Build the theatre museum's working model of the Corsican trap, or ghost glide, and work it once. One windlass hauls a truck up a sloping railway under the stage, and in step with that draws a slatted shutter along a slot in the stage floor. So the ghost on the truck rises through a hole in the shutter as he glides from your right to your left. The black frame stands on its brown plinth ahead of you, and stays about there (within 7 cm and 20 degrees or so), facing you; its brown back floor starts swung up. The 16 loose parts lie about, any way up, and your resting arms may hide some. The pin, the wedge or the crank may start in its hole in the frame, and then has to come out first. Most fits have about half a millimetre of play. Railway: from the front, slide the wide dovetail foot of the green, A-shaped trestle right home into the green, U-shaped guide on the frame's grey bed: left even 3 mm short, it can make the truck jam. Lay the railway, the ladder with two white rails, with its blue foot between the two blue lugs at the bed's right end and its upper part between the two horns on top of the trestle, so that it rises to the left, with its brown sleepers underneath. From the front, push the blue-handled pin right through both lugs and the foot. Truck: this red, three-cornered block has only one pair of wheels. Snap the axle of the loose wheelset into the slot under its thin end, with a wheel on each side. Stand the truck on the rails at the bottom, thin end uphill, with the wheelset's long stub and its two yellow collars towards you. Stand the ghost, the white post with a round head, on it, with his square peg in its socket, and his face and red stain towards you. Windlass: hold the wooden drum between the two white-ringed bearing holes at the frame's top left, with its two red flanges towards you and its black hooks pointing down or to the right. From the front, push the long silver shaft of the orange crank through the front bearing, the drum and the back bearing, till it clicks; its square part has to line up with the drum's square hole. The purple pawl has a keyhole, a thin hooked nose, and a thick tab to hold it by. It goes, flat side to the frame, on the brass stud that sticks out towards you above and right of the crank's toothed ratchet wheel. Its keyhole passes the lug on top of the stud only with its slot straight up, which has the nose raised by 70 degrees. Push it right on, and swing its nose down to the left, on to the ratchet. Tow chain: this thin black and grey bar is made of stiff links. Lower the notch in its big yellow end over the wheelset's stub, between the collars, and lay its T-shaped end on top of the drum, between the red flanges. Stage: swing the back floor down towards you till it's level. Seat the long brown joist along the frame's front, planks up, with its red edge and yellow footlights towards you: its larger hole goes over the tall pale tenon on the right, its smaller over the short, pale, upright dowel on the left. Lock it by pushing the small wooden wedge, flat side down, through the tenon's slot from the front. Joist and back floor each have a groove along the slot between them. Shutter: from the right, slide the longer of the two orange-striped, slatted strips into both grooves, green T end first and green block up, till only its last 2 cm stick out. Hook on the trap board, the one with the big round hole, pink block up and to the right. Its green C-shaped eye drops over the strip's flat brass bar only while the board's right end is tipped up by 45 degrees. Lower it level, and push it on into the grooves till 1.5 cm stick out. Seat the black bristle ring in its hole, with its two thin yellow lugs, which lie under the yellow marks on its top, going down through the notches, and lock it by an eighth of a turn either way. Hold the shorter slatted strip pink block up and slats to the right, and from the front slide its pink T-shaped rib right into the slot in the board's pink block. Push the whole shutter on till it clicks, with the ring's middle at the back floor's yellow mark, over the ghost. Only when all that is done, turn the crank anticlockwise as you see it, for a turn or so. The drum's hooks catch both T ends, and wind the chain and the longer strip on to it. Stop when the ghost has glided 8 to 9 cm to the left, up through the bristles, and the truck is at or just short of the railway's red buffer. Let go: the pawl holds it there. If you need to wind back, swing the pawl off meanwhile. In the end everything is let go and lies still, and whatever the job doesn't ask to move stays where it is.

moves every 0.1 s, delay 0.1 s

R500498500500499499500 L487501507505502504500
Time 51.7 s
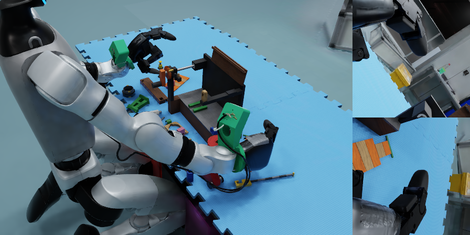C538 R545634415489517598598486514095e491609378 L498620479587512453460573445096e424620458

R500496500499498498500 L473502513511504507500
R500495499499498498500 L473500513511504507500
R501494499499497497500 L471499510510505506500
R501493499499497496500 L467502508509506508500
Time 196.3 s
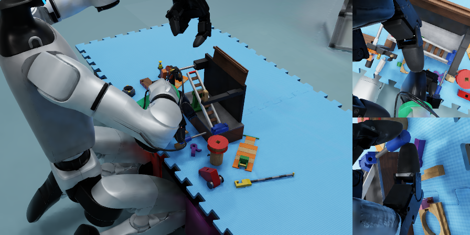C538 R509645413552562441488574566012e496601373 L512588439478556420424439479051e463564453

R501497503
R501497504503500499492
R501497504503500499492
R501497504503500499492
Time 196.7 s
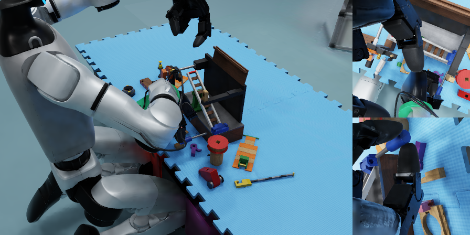C538 R509645413552561441489574566012e496601373 L512588439478556420424439479051e463564453

R500498503
R501498503
R501499501
hold
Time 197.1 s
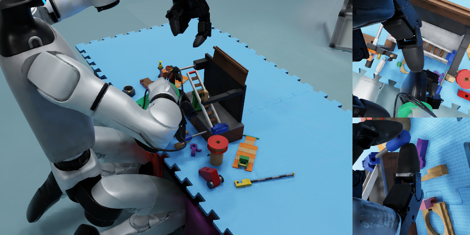C538 R509645413552562442489573568012e496601373 L512588439478556420424439479051e463564453

hold
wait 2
R503500502500500501492
R506500503499500502492
R508501504
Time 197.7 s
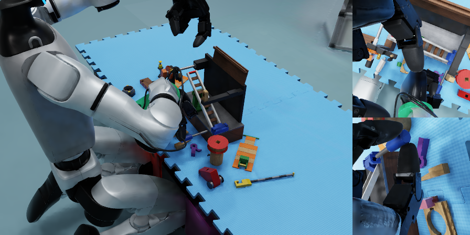C538 R510644414553562442489572568012e496600373 L512588439478556420424439479051e463564453

R507500504
R507500504
R508500504
R505500504
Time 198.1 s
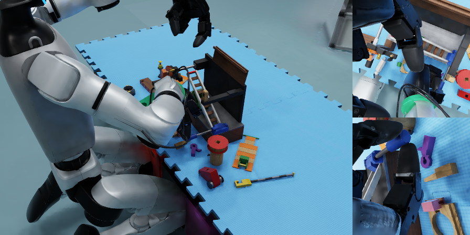C538 R513645415552562442489573568012e497600375 L512588439478556420424439479051e463564453

R505500504
R506499504
R506499503
R503499502
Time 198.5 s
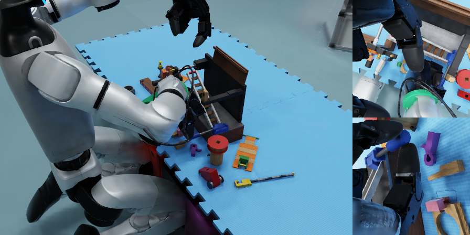C538 R515645416552563442488573568012e497599376 L512588439478556420424439479051e463564453

hold
hold
hold
R504499502
R506499503
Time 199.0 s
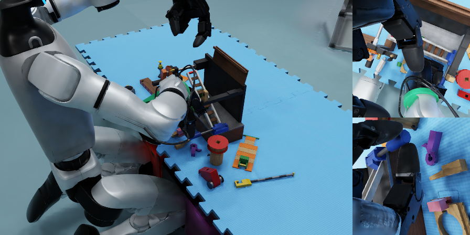C538 R515645416552563442488573568012e497599377 L512588439478556420424439479051e463564453

R508500504
R508500504500500501492
R508500504
R508500504
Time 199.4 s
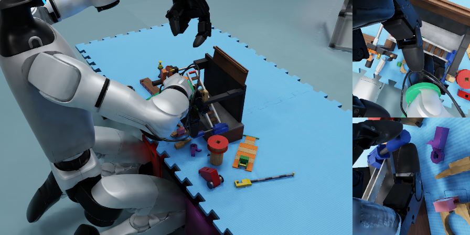C538 R518645418551563442488573568012e498598379 L512588439478556420424439479051e463564453

R508500504
R508500504
R508500504
R508500503
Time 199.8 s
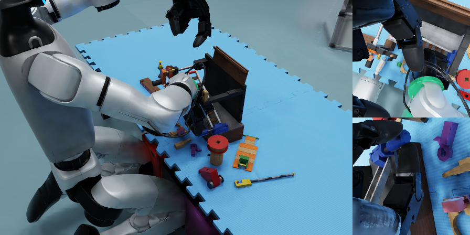C538 R521645419551563442488572568012e498597381 L512588439478556420424439479051e463564453

R505500502
R505500502
R506500503
R505500502
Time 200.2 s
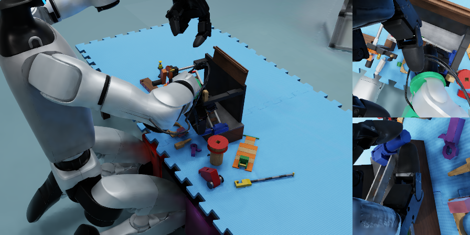C538 R522645420551563442487572568012e498597383 L512588439478556420424439479051e463564453

R503500501
hold
hold
hold
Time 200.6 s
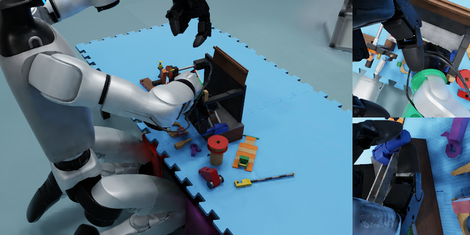C538 R523645420551564442487572568012e498596384 L512588439478556420424439479051e463564453

R501500500499500500514
R501500500499500500512
R501500500500500500509
R500500500500500500505
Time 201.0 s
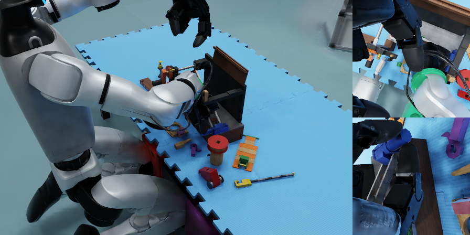C538 R523645421551563441487573567013e498596384 L512588439478556420424439479051e463564453

R500500500500500500505
R500500500500500500505
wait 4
R498497502 L503510511499497497473
R495495504 L506519522498495494473
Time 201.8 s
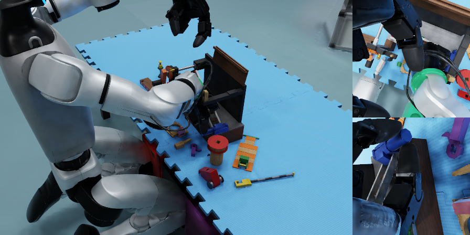C538 R523644420551563441487573567014e498596384 L513589440479556420423440478049e462566455

R494492507 L509525529496493491480
R495494506 L507516518497496493491
R494494507 L507514518498495492500
R491494506502501501500 L506517522498493491500
